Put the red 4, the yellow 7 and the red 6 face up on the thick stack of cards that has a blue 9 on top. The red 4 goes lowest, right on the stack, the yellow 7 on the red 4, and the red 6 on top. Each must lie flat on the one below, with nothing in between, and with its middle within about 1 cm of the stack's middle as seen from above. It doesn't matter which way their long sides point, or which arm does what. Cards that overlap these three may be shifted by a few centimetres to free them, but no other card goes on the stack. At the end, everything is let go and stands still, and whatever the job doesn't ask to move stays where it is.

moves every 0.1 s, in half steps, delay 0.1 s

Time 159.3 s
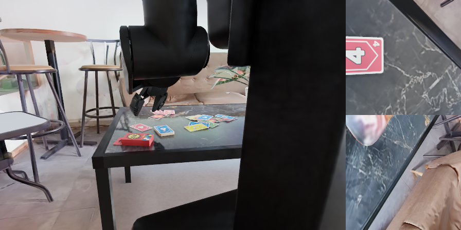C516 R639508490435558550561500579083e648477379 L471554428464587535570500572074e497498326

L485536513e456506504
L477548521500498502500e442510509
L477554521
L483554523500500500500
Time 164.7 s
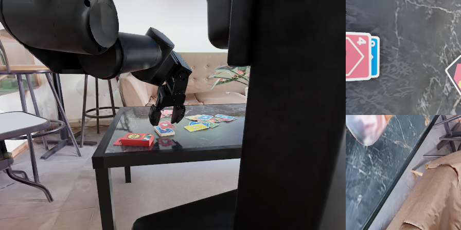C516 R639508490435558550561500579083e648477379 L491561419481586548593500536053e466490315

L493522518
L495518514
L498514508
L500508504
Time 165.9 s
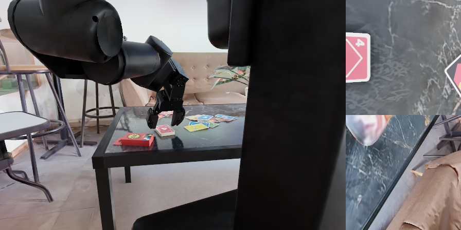C516 R639508490435558550561500579083e648477379 L490565422482586548593499536065e466492318

L502486500
L506470500500502500500
L512464503500520500500
L514470505500538500500
L515474509502546502500
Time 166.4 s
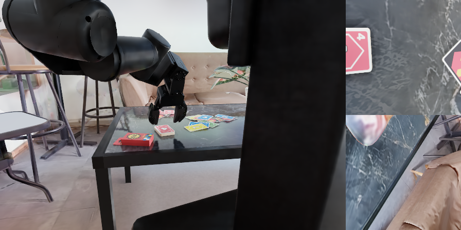C516 R639508490435558550561500579083e648477379 L493559422490586550598499522065e461490320

L519478509502548502500
L524484507500550500500
L522488507500550502500
L520490507500550502500
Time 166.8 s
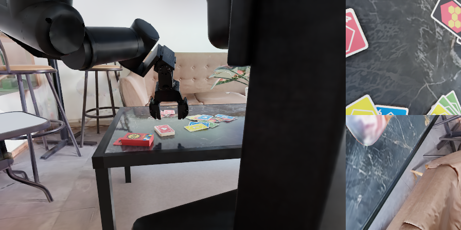C516 R639508490435558550561500579083e648477379 L498556423508586550599499486065e447487328

L522492507500550502500
L521492509502550502500
L522494507502550502500
L520496507502548504500
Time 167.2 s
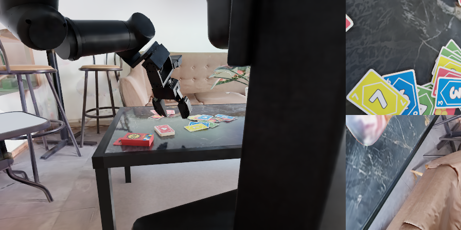C516 R639508490435558550561500579083e648477379 L503555424524586545589499455065e438484337

L522496507502550502500
L524498507500550502500
L522500507500550504500
L526502507502546502500
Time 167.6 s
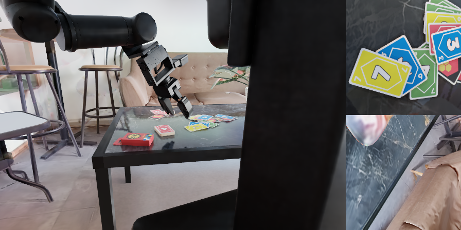C516 R639508490435558550561500579083e648477379 L509555424540586531563499423065e430478351

L526502507502544502500
L518504503500532502500
L514500507502522502500
L508500502500510500500
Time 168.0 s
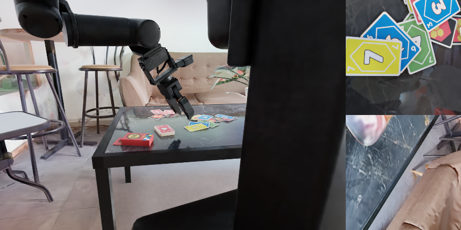C516 R639508490435558550561500579083e648477379 L513555425545586522545500410065e428476359

L504500502
hold
hold
hold
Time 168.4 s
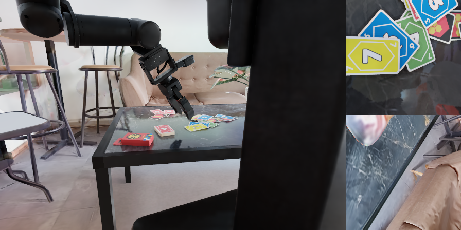C516 R639508490435558550561500579083e648477379 L513555425545587521542500409065e428475361

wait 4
L504508502
L506516504
L512532503
L516544505
L520552503
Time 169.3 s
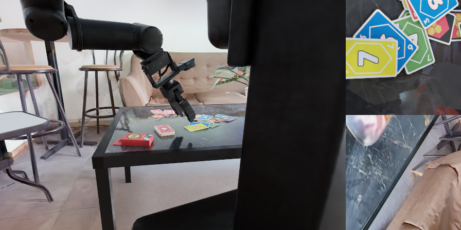C516 R639508490435558550561500579083e648477379 L515559427546586521542500409065e430477362

L518552505
L514538501
L508526500
L504516498
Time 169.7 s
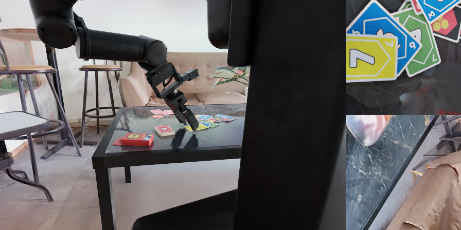C516 R639508490435558550561500579083e648477379 L519568428546586521542500409065e433481364

L502512496
L500504496500500500492
L496500494500500502492
L496498494500500502481
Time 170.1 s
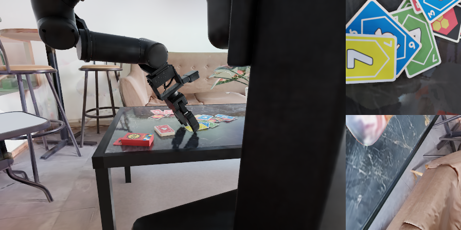C516 R639508490435558550561500579083e648477379 L519568428546586522542500409062e434482364

L496500494500500500484
L494502496500500500489
L500500500500500500493
L500500500500500500493
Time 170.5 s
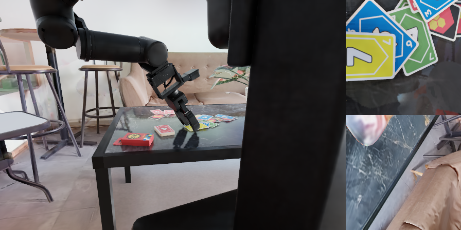C516 R639508490435558550561500579083e648477379 L519568428546586522542500409053e434481364

L502500500500500500492
hold
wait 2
L498484498
L494468496
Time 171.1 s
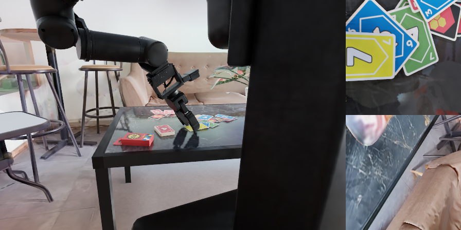C516 R639508490435558550561500579083e648477379 L519567427546586521542500409053e433481363

L467450490500486498490
L437444481496472500490
L412468467492462500490
L402488461494456498490
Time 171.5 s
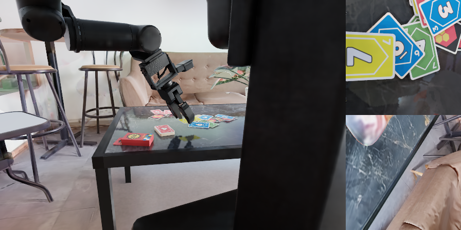C516 R639508490435558550561500579083e648477379 L511558425544586526554498416053e429476356

L395506456492456500490
L403510455492462500490
L432508468494476500490
L453506477496486500490
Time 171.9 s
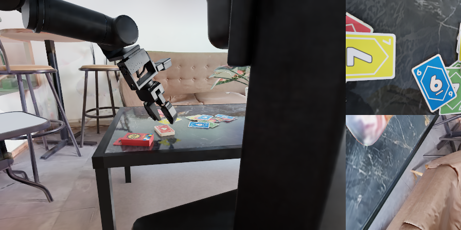C516 R639508490435558550561500579083e648477379 L490559416535588533576494435053e423466340

L477502489500494500490
L488504495
hold
hold
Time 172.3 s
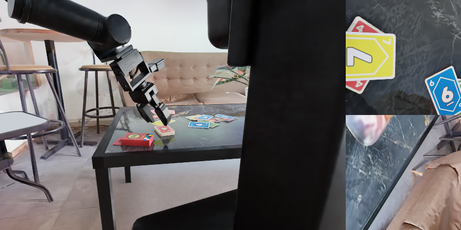C516 R639508490435558550561500579083e648477379 L488559415534588534578494437053e421462338

L500506500
L500510500
L502520500
L504526500
L504522498
